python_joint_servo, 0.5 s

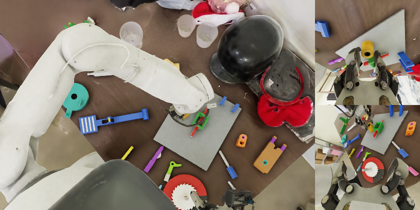R joints -115 -61 104 -131 -19 -26 65, 270 -146 150, 36 80 -49, 62 -59 -52, 120. L joints -6 -74 29 -81 -157 36 48, 406 70 53, -1 0 -100, 95 -30 -1, 35. Camera 203 -3 1264, 13 12 -98, 69 -72 0
right.servo_j([-2.008, -1.069, 1.821, -2.282, -0.328, -0.447, 1.131])
right.gripper.move(0.120)
left.servo_j([-0.110, -1.296, 0.507, -1.414, -2.734, 0.631, 0.846])
left.gripper.move(0.035)

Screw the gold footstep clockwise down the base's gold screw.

left.servo_j([-0.107, -1.304, 0.511, -1.402, -2.314, 0.895, 0.546])
left.gripper.move(0.032)
